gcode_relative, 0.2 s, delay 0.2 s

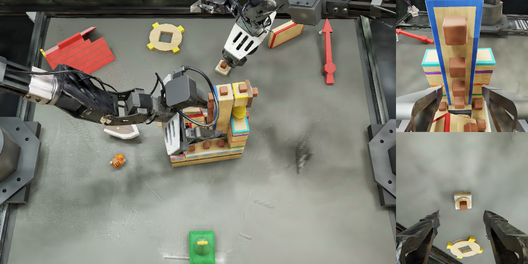R 241 -77 83, 10 22 -97, -83 56 4, 53. L 54 -21 134, 12 -89 -44, -99 -12 -1, 50. Camera -267 12 839, 38 0 -92, 1 -100 0

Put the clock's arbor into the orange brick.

T1 G91 G1 X0.0 Y1.7 Z-4.6 A0.1 B0.0 C0.7 S53.7
T2 G91 G1 X-0.1 Y-0.1 Z1.0
